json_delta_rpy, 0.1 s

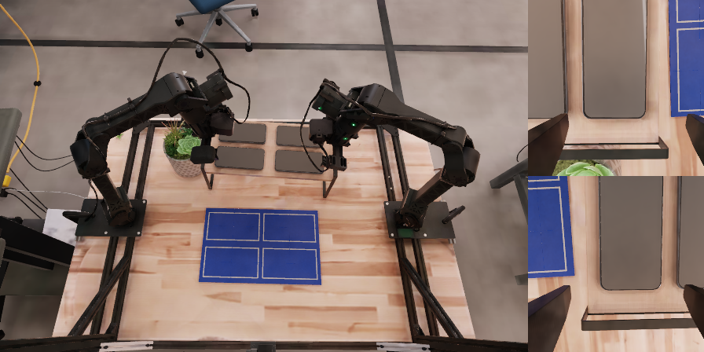R 130 -164 243, 2 26 -97, 100 -7 0, 78. L 149 140 243, -2 -26 -97, -100 6 0, 79. Camera -308 11 1028, 42 -1 -91, 0 -100 1

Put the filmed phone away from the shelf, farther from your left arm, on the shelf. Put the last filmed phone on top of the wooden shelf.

{"done": true}
